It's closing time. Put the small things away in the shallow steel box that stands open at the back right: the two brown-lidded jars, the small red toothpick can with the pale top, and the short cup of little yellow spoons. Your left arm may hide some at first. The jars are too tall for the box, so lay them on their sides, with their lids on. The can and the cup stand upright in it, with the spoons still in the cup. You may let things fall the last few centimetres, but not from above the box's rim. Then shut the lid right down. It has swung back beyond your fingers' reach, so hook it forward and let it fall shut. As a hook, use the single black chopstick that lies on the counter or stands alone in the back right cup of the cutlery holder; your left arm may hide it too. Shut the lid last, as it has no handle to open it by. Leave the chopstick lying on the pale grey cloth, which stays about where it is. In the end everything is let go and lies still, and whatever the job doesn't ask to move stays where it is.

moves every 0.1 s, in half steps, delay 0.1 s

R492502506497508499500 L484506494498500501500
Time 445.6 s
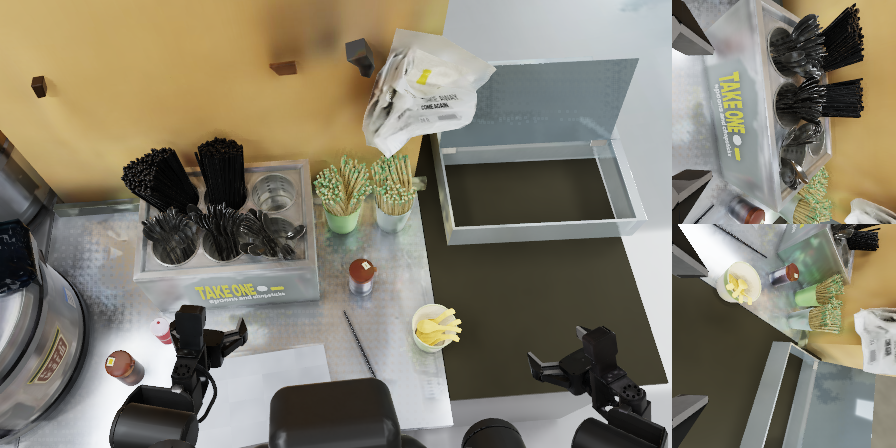C563 R603782336465558573590499544107e581766225 L437783347505557582600501493106e429777231

R482506510494514500500 L470514486496502500500
R459508522490526502500 L436530473489502500496
R448512531486538502500e491520525 L410540462484502503500
R424510541484546503500e487538562 L386550451483502505493e418446446
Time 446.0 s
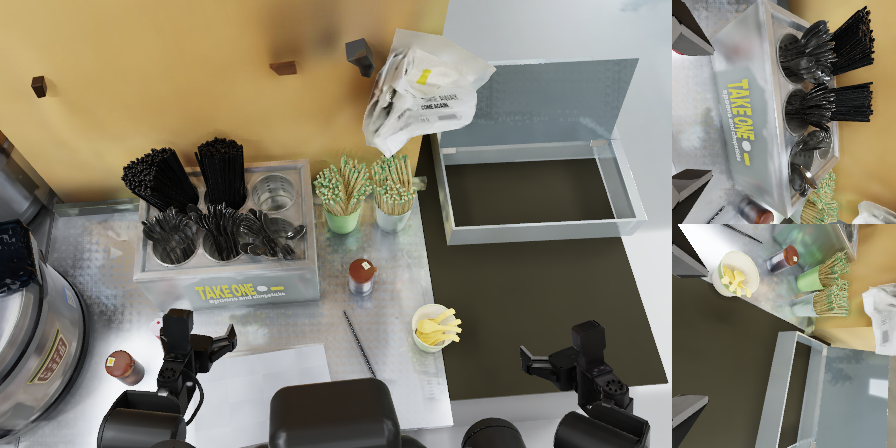C563 R599785340480564574597502525107e577769229 L428787343507562578600500491104e423773226

R418512541481550501500 L378552447482502503495e413432439
R403512554497544499495 L368560441478502505493
R428506539504518500495 L420534464486500504495
R457502516493494505500e427528570 L467514484493498503500
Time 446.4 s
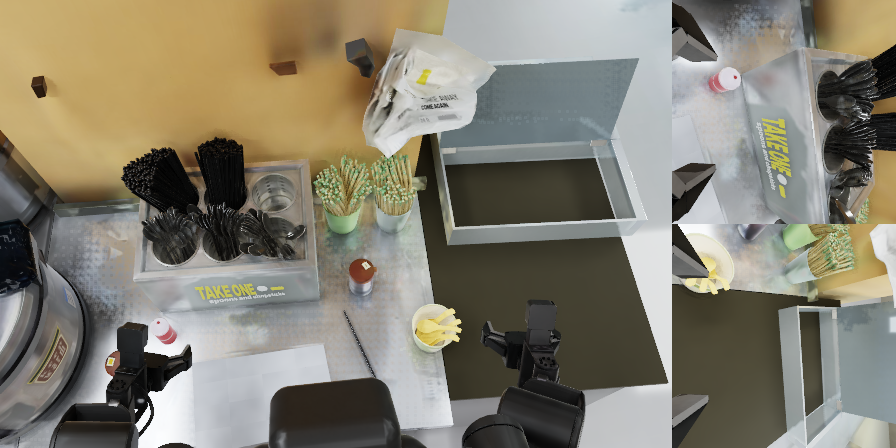C563 R584788347502568573600502496103e569777242 L407796334507570571599501489096e412764218

R502494504485492500500e449526591
R484492504482492503500e450528604
R476486504486492502500e461522588
R471484504487494501500e469516570
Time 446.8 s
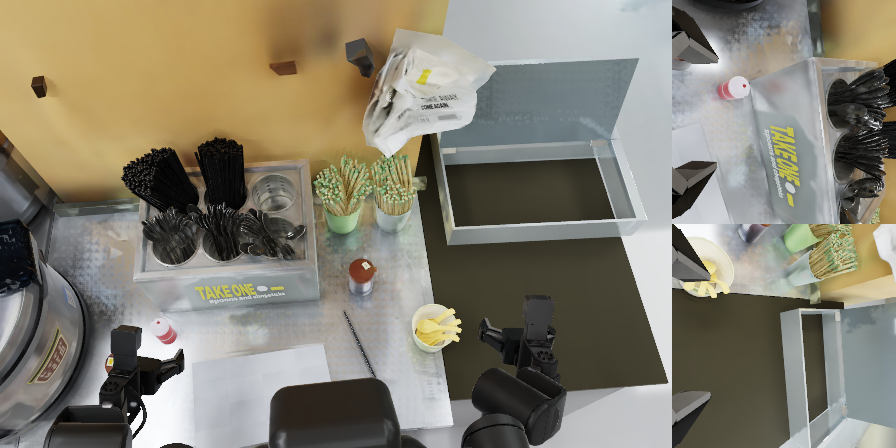C563 R588789347501572569600501497102e563780249 L407797334507571570599501489096e410763217

R467486505492494501500e478510551
R472490505496496502500e486506530
R483498507
hold
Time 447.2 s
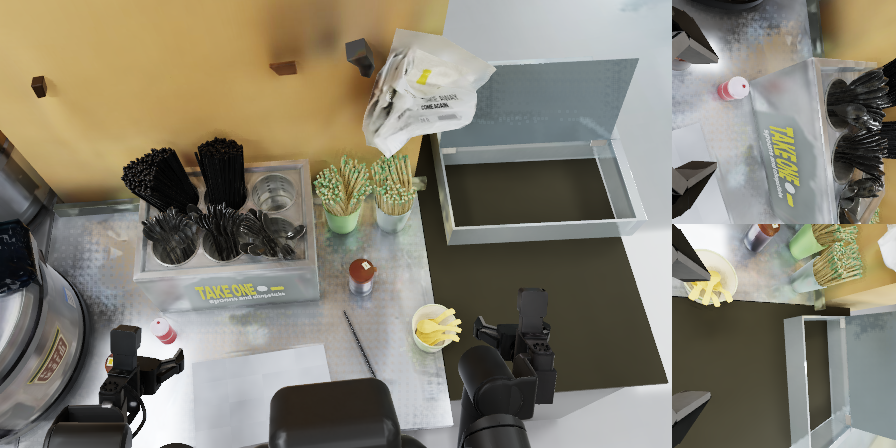C563 R585787347499574567600501499102e560781255 L407796334507571570599501489096e410763217

hold
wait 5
R487508510503496503500 L488506497
R474514520506490504500 L476512490498502501500
R453526533512482508500 L450526475490502502500
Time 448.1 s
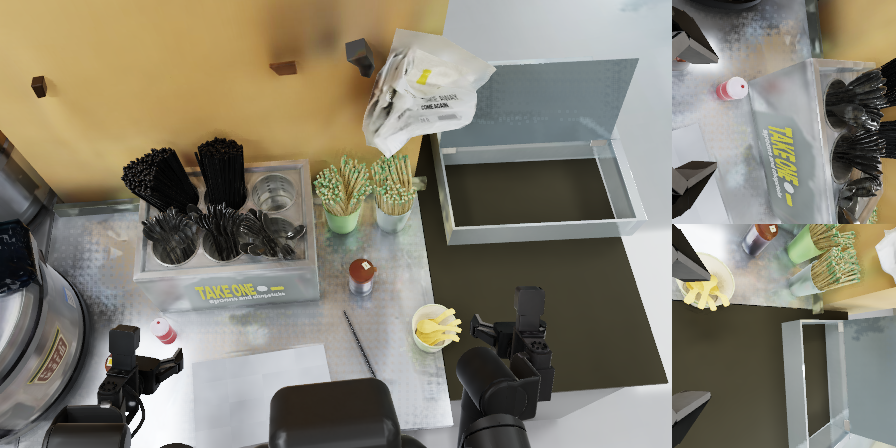C563 R581789350495572569600504504102e561781253 L405797333508571570599501488096e409761216

R441536546516478513500 L431534466487502501500
R425542558520474516500 L409542460486502502494
R411548566523472518500e515490463 L397548452482502503494
R404548565516478517500e508496488 L405544455484502504494
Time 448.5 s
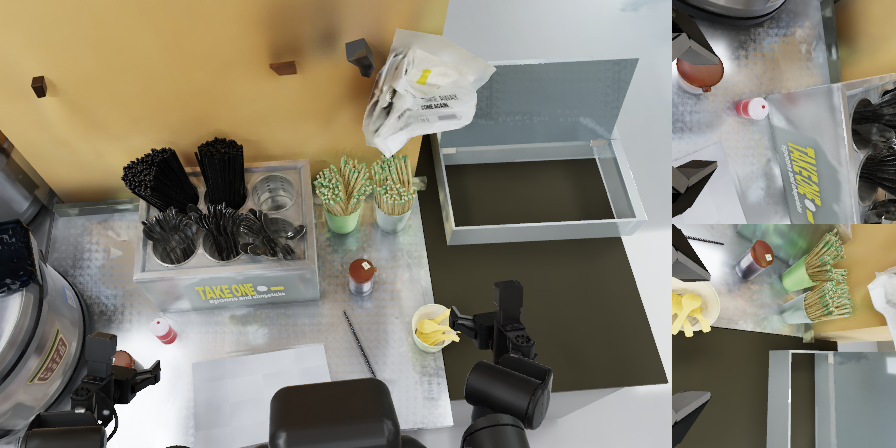C563 R566795361476562575597511522102e562780249 L389804327510577563599500485091e403755214

R410546555508488514500 L418538461486502504500
R399530554500492511494 L444530471489500500500
R395522549494498507494 L462520481492500501500
R389510547491504504494 L483510490
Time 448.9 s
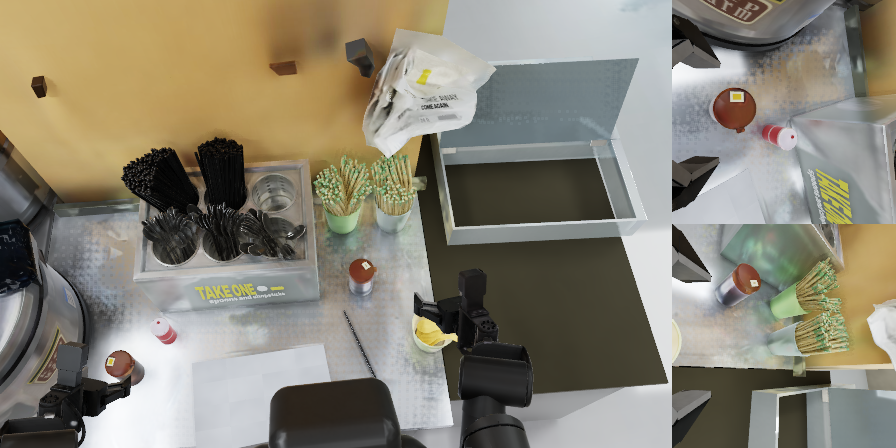C563 R544803373469560574595519525097e560781255 L377810321510582557599500484089e398749214

R388506543486508504500 L493504494
R388502543480508500500 L498502496
R392500543474508496500 L498502496
R402498546467504488500 L498502496
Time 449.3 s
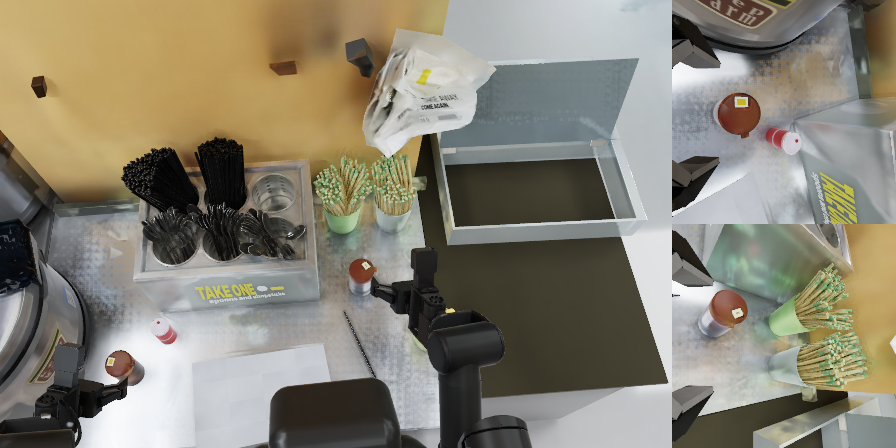C563 R523804380474571565596521516095e557780274 L377810321509582557599500484089e397749214

R408500545455500482500
R432500540450490474495e490440687
R455500532443482468495e485418691
R483496527441474464495e536390693
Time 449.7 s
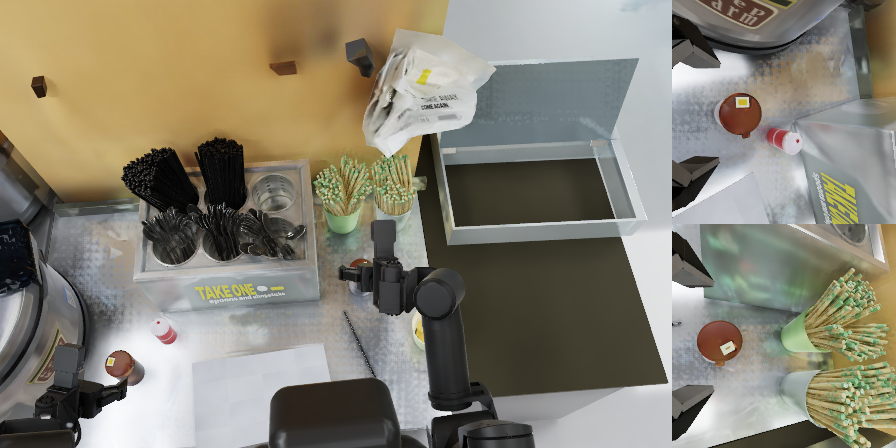C563 R511806383480589541598514517091e558770300 L377810321509582557599500484089e397749214

R501494523441472464500e573356693
R526502521444474461500e554340673
R548508521447478457500e498336644
R548500525469488468500e467376592
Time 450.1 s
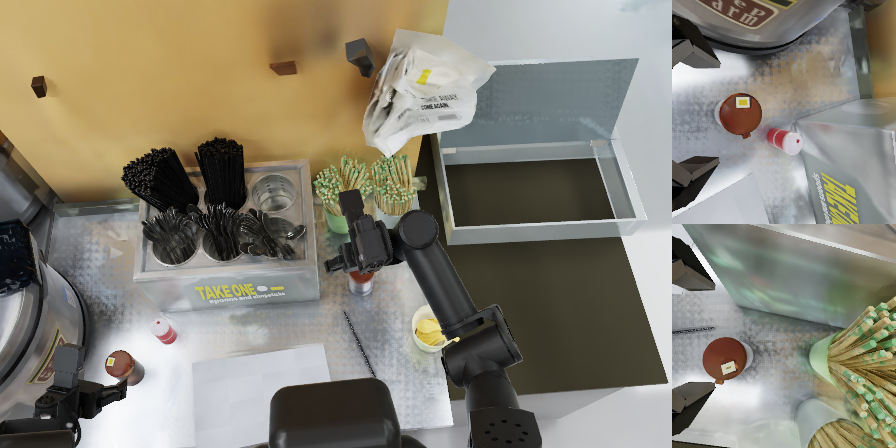C563 R512806385495600506595503531090e560751324 L376810321509582557599500484089e397749214

R518494516482492484500
R505498507492496492500
R503496503
hold
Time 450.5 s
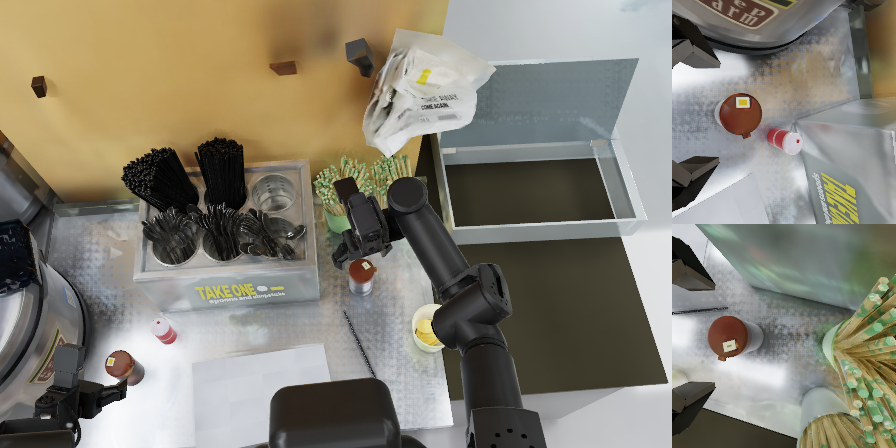C563 R513805387500600500594500534090e555739332 L376810321509582557599500484089e397749214

R502504499
R504504500
R504504500
R504502500
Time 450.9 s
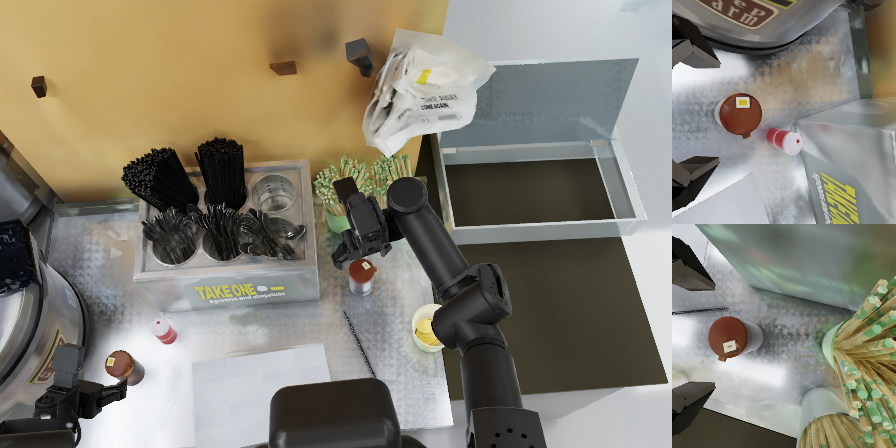C563 R513805386500600500594500534090e555739332 L376810321509582557599500484089e397749214

R504502500
R504502500
R504502500
R504502500
R502502499
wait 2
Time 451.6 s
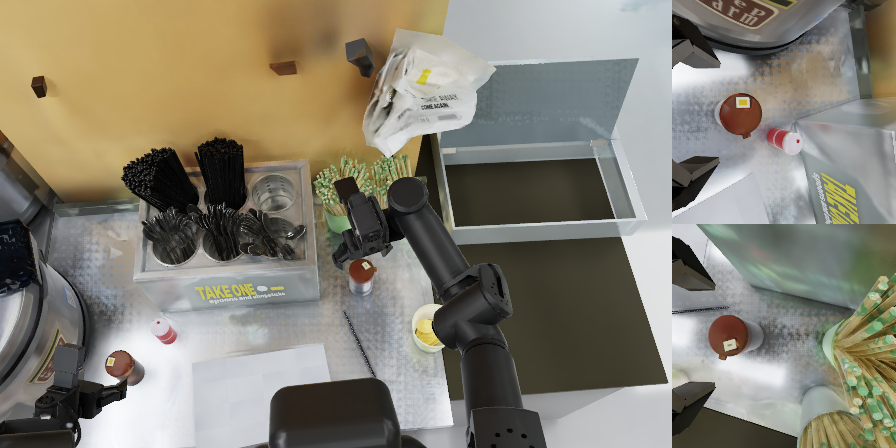C563 R513806386500600500594500534090e555739332 L376810321509582557599500484089e397748214

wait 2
R501510497500492500500 L503510507500506500500
R500518496500484500500 L504520516500514500500
R502534495500470500500 L509536527500520500500
R500544494500462500500 L511546537500524500500
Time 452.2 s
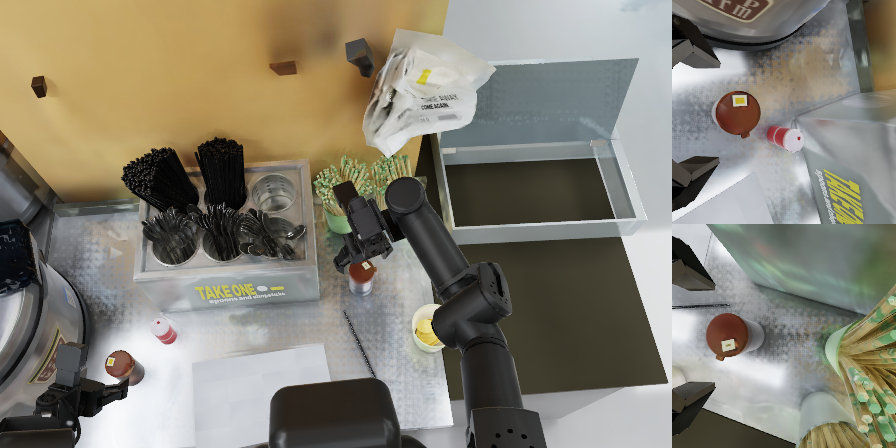C563 R513810385499600499590501543090e555738333 L377814323514582556597500476089e395748216

R503552497501466497493 L510548535499518498493
R506556500502472495493 L507544532500512500493
R507548501502482495492e496484506 L506534526500508500492
R505536502501488497495e496484506 L506526524
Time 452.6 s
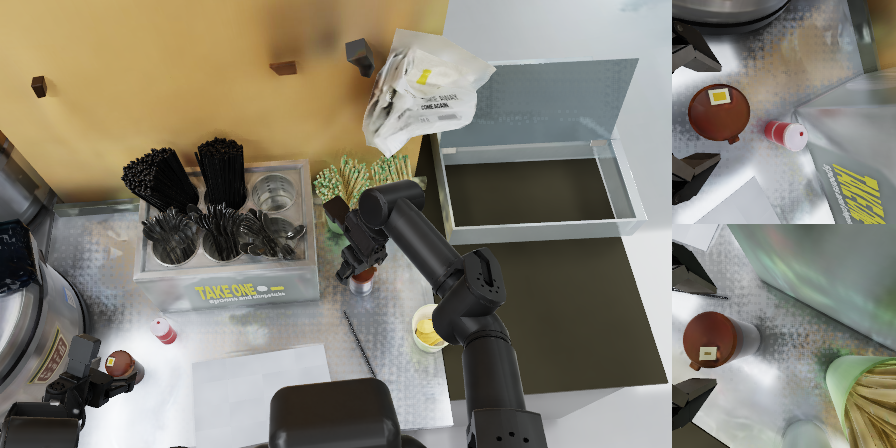C563 R512821384498600499581502559083e554735334 L378823329519582554594500466082e391749223

R514518507502492495460 L502512514500502500460
R510506504503498497460 L501502508500502500460
R501498502502500499460 L502498504501502502460
R497500499498500501460 L502500504501502502460
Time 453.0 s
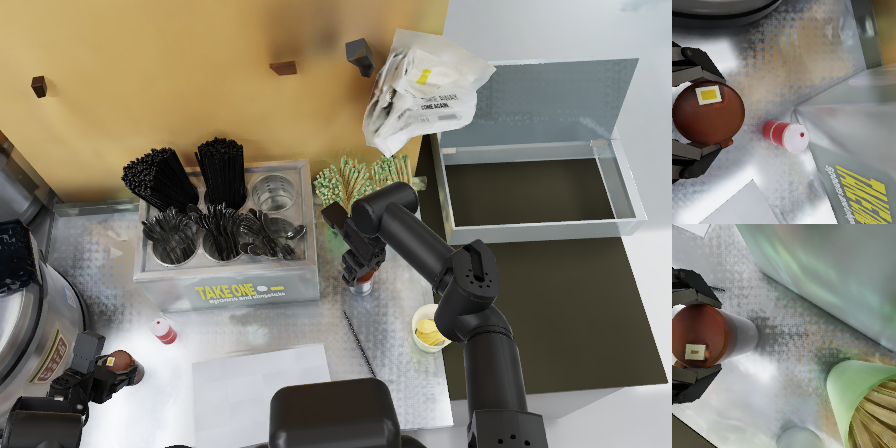C563 R514823385501600500579499561058e553734335 L379824330520582554594500465058e390749225

R497498499498500501460 L502500504500500500460
R498498501500500500460 L501498502500500500460
R498486501 L501486502
R497474499 L501474502
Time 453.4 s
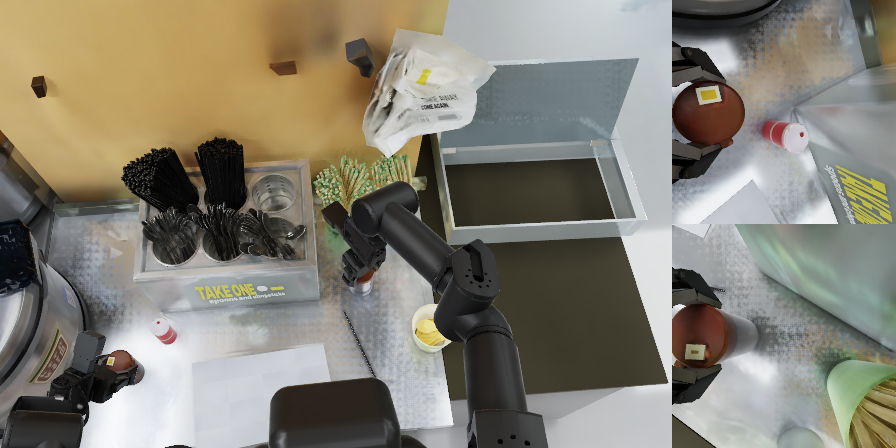C563 R514823385501600500579499561058e554733335 L379824330520582554594500465058e390749225

R496452502 L500452506
R495438504 L500438506
R494444507e516468513 L500444506
R494458507e514466512 L500458504
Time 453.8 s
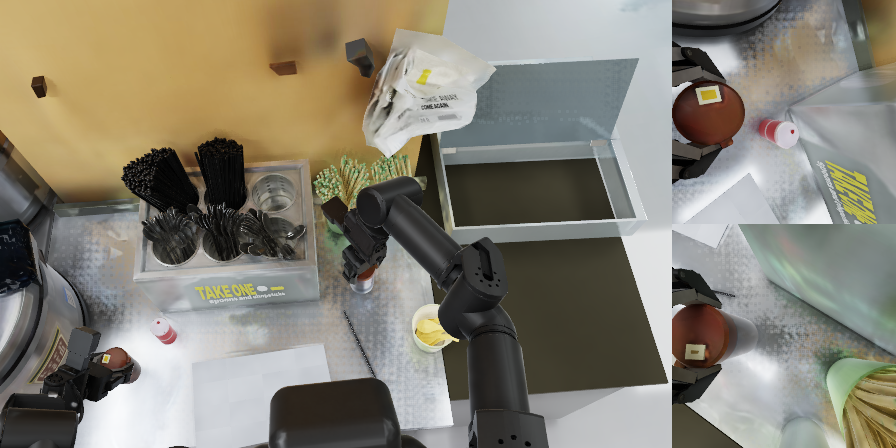C563 R512814383499600498579502561058e556731336 L379815330520582554594500466058e389747223

R509480511 L500478504
R506492508 L500488506
R499496503 L502494504
R499496503 L502494504
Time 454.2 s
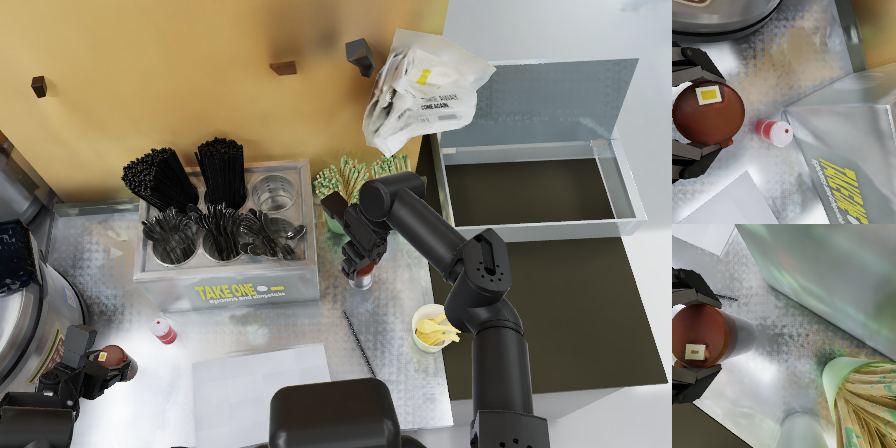C563 R514812384500600499579500561058e557728337 L379813330520582554594500466058e389746223

R499496503 L502494506
R499496503 L502494506
R499496503 L502496506
R499496503 L502494506
L502494506
L502494506
L502494506
L502494506
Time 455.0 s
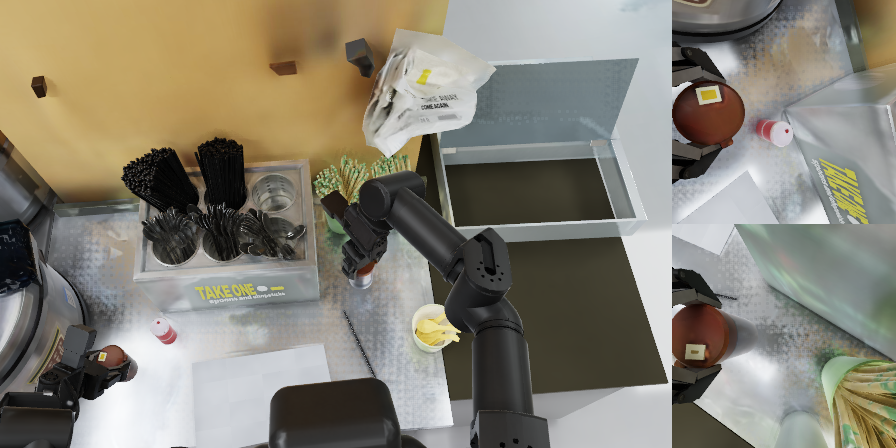C563 R513811385500600500579500561058e558728337 L379813330520582554594500465058e389746223

L502496504
L499498503
L499498503
hold
R506484504503504503490 L510484502
R510468509506508504490 L520470502
R524438520509518511490 L541438504502504499490
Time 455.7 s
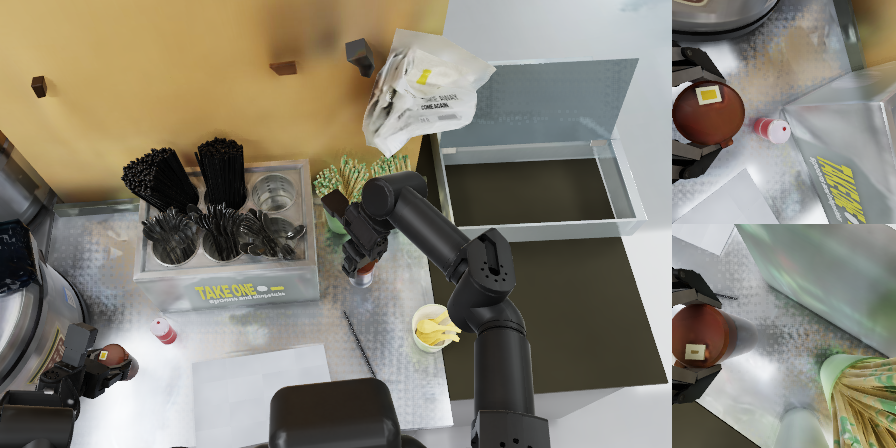C563 R515808386500600502581499559058e563728336 L381809331520582554594500465058e389746223

R532414525513524514490e593482493 L555420503
R566418533524538520490e644494470 L586418507503506501490
R591436531531548522490 L608428509503508501490
R607472516531552526490 L629460513503510501490
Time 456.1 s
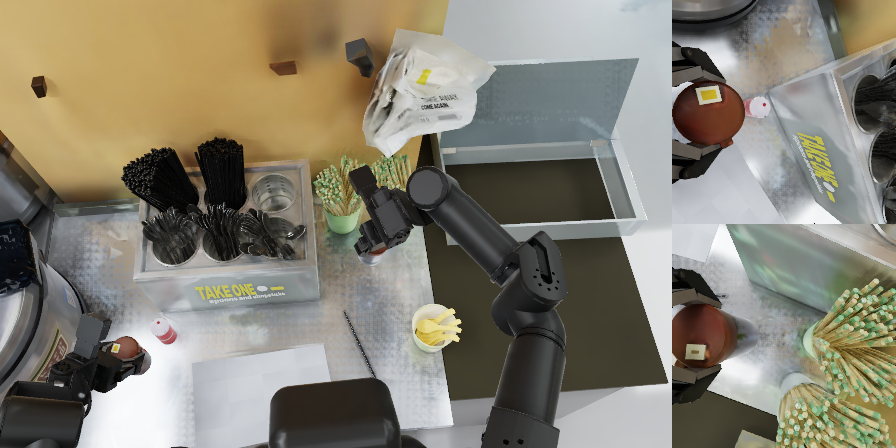C563 R526792392489597520593503536058e584728330 L397795331522582552592499462058e389748224

R598490506530550529490 L634488515503510501490
R601506503530550529490 L645510510501510497490
R604510506529552527490 L644514513501510497490
R606514514529552527490 L646518512501510497490
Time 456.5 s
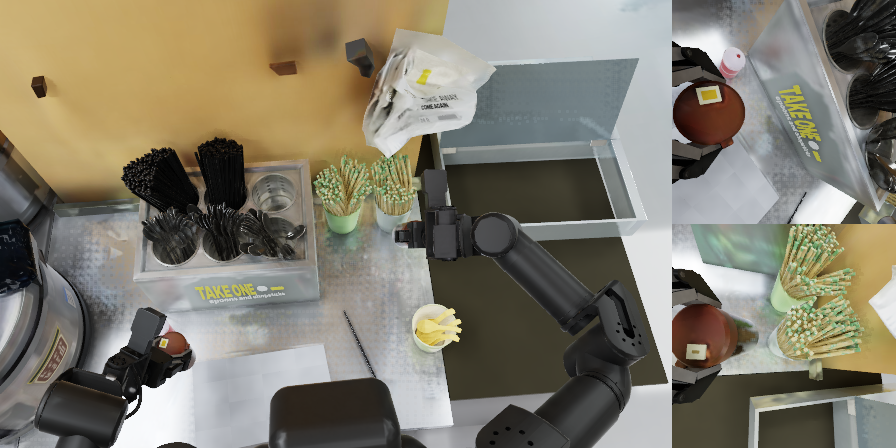C563 R546791396482587547598519502058e609733311 L423796333524583551591501458058e394758233

R603514524531552526490e554518408 L647516514503510497490e548564567
R602516550528552525490e524530438 L649518513503510497490e530542570
R596518572526550526490 L641520510501510497490
R580514601524542520490 L641522510499510498490
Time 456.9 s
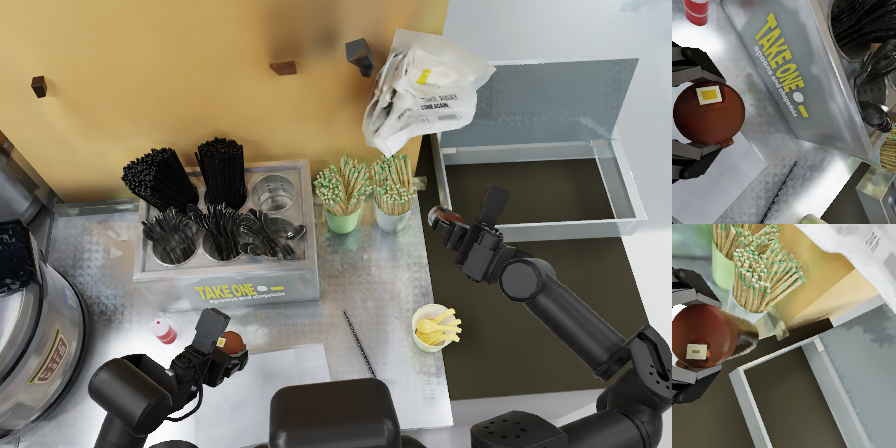C563 R566792407488571570588540475058e616738299 L450800335526582551588502453058e403769246

R563510617519534518490 L647520509498510496490e556540576
R544508625515528515490 L645522508499510498490
R544504629516526513490 L647522507499510498490
R528532603513518510490e416536559 L648522505498512496490e582530554
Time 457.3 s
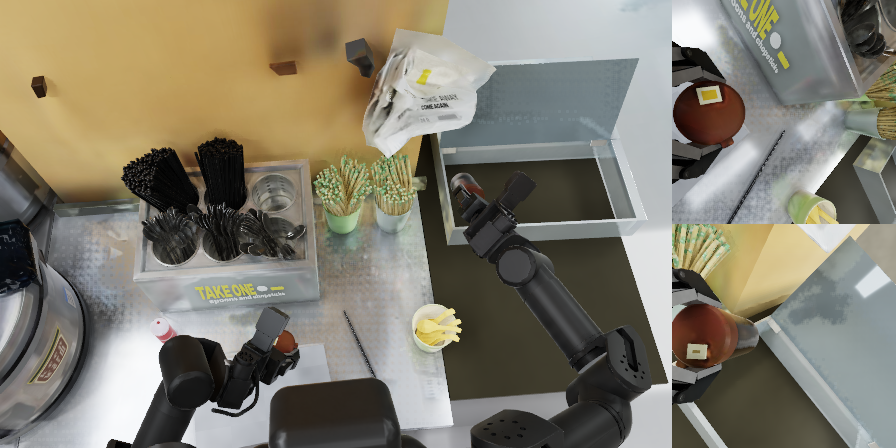C563 R577795431496561579577553463058e606745306 L477805337528582550586501449058e415776259

R519560575507512506490e418532552 L643522505499510498490e575520553
R507580543500508504490 L617538505500508500490
R506576530 L598552500499508498490
R502580521 L549566499
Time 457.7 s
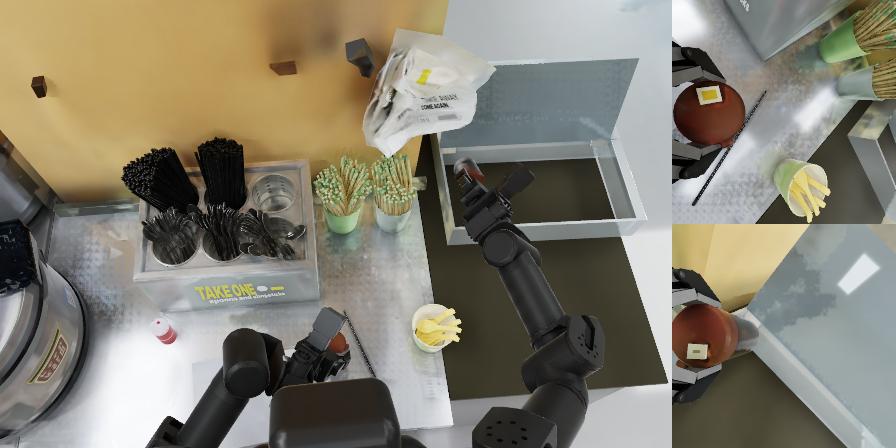C563 R579811442499558581573556461058e589750317 L502814339532582548583500444058e424779267

R501584519 L522568495e462486514
R501564513 L498556496e463486509
R500546504 L498540496
R502522504502500499514 L503518497500502500523
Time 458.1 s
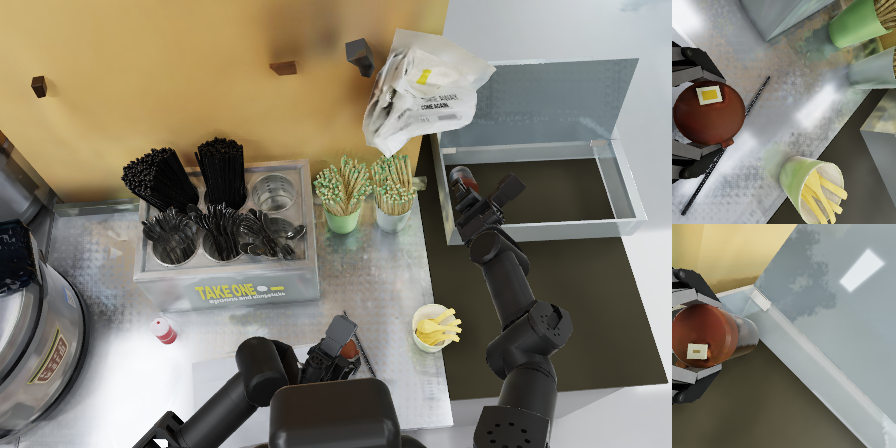C563 R579823444499558581573556461058e578750323 L503823338533582547583500444059e421778269

R501508502499500498514 L501506497500500500523
R503498501499500498512 L503500501500500500520
L502500499501500502507
R500506496
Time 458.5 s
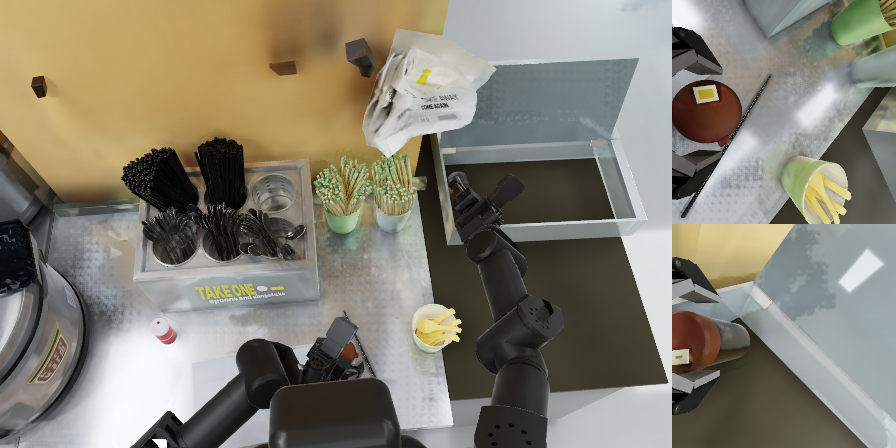C563 R579822445499558581573556461070e575749324 L503823338532582548583500444080e421778269

R500508494
R500508496
R501506497
R499504498
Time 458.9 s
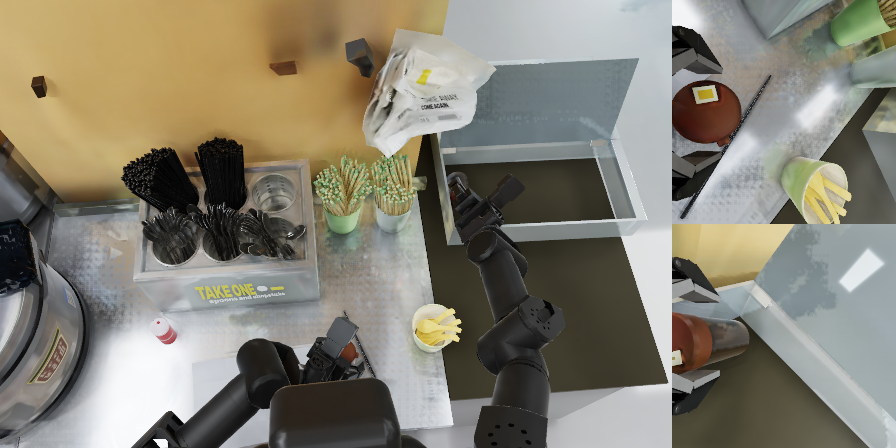C563 R580823444499559581573555461070e576749324 L503823338532582548583500444080e421778269

R496502500
R496502500
R496502500
R496500500
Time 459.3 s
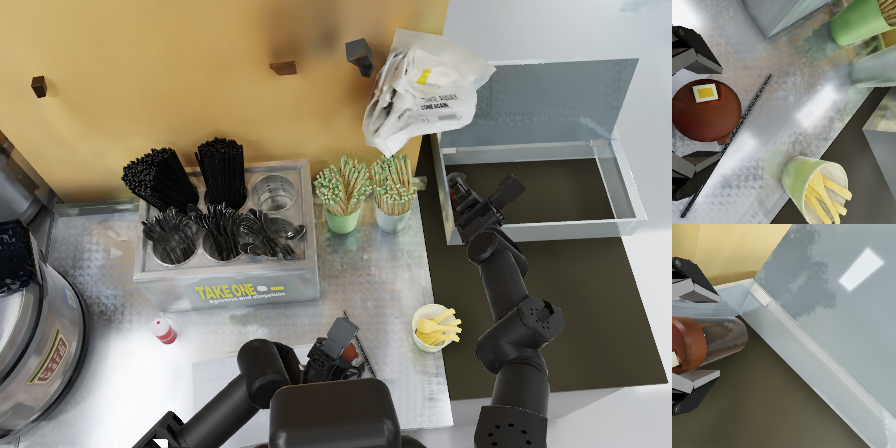C563 R580823444499558581573555461070e575749324 L503823338532582548583500444080e421778269

R496500500
R496502500
R495502498
R495502498
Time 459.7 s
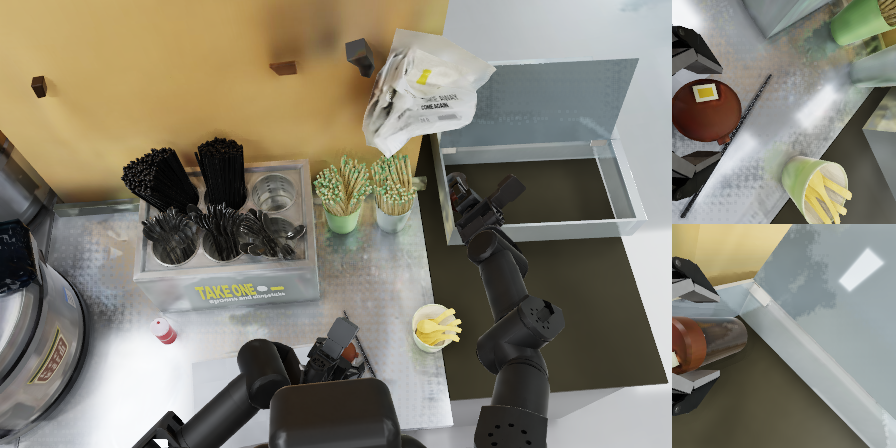C563 R580823444500559581573555460070e575749324 L503823338532582548583500444080e421778269

R496502500
R496502500
R496502500
R496500500
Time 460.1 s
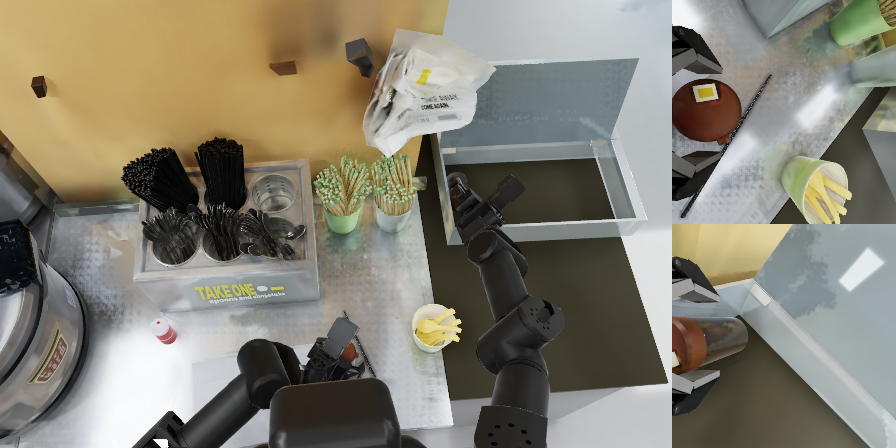C563 R580823444500559581573555461070e576749324 L503823338532582548583500444080e421778269

R496500500
R504502498 L497486497
R513502499 L494468492
R523502499 L486434487
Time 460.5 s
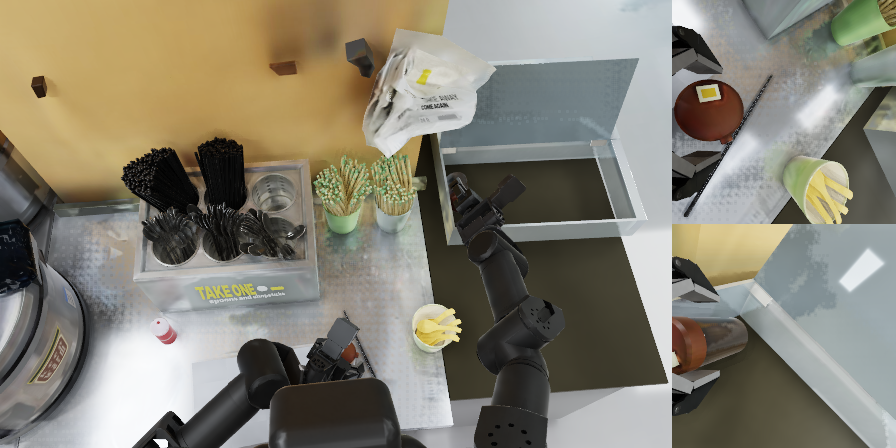C563 R581823444499558581573556461071e576749324 L503821337532582547582501443080e421778268

R528500499 L478412483
R525488492 L433428496501494497500e453484492
R521472487 L394456506501490497500e398460489
R511442465 L359488516503490503500
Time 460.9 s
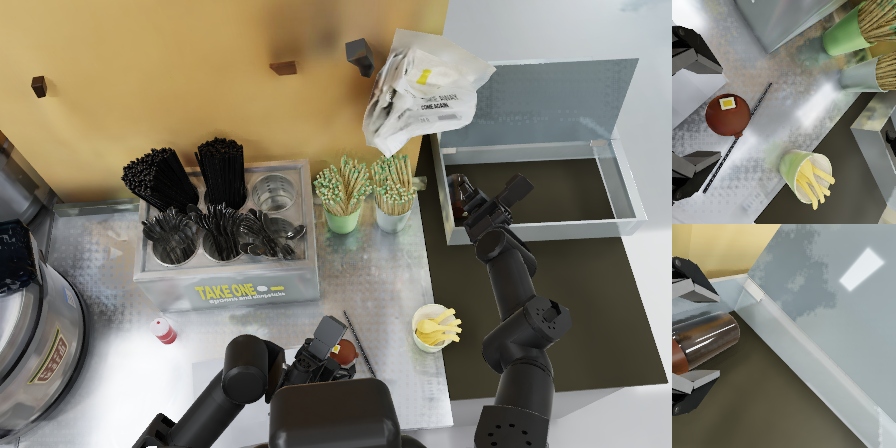C563 R585820443499559581574555461071e583748320 L491808334531582548584500446080e414775265

R500416448496502502500 L365496516503490501500
R464432420486500504500 L359506512501490502500
R430460401476500506500 L360506514501490502500
R408490391470498506500e530526442 L358506513502490504496
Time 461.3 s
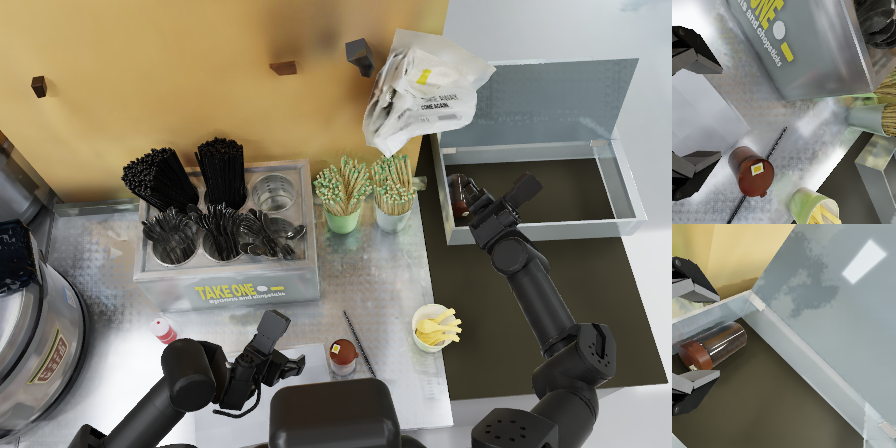C563 R579808429500567574572551453071e599751307 L465808337529581550587499451080e392760257

R409492393470498506500e512530451 L361506511501490502500
R412496394471500508506 L361506509499490503495
R409498393471500508506 L358510508499490503500
R409498393470502506506 L359508510499490503500e464414461
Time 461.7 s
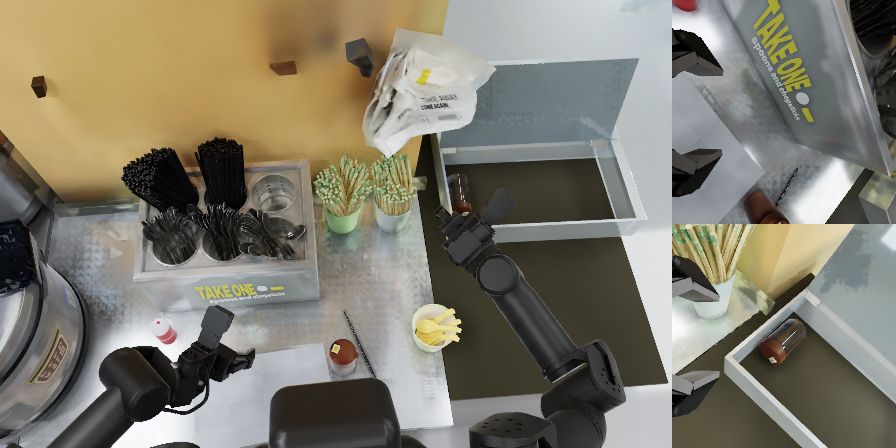C563 R559807404497584555570541441076e601756299 L435809340526581553590499457075e378740247

R407496394468502507500 L358510508497490503500e481440460
R406496396468500507500 L361508509499488503500
R408496396468500507500 L361508509499488503500
R406498392468500507505 L374506510501490502500
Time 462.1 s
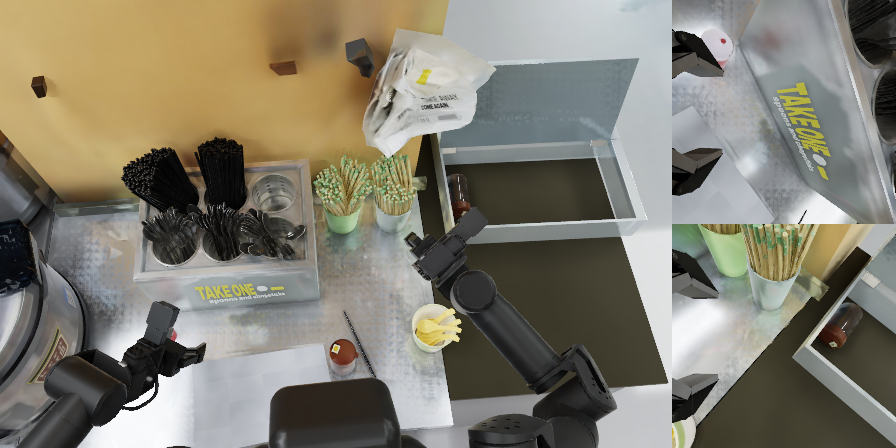C563 R542806383495594534568529432078e598760298 L408811342522582553593500463075e375731241

R406500390468500507505 L387504511501490502500
R406500390468500507505 L422502507500492500500
R406498392467498505500 L448500507
R414496395470498502500 L476498506
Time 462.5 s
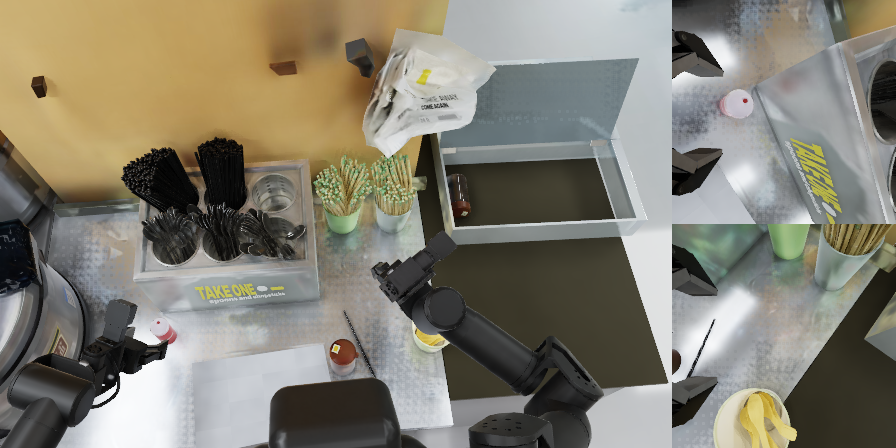C563 R522806361489599511565515426083e595757304 L394812343519582554594500467075e375730238

R414494395470498502500 L491498504
R420496404473498503500e466466562 L499496503
R427494414475498502500 L499496503
R448496439483498501505 L499496503
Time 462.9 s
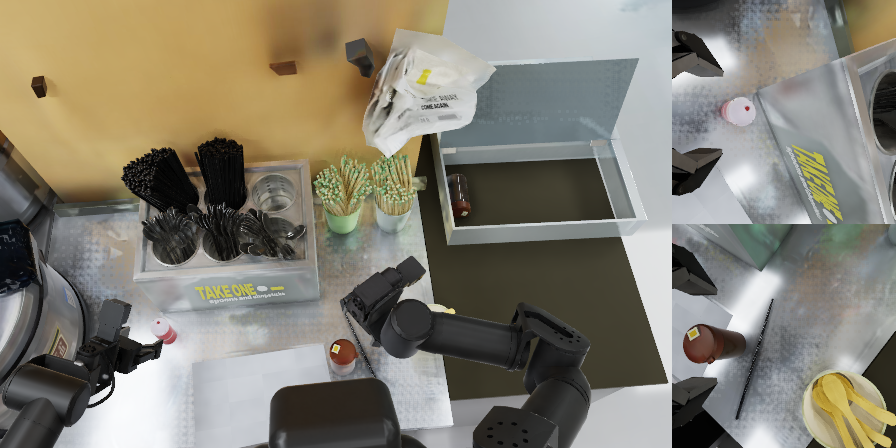C563 R509805344488599494565503424083e592751314 L393812343519582554594500467075e375730238

R465498458488498503505 L499498503
R485500480494500500500e491490515 L499498503
R494500492e497488512
R500500500
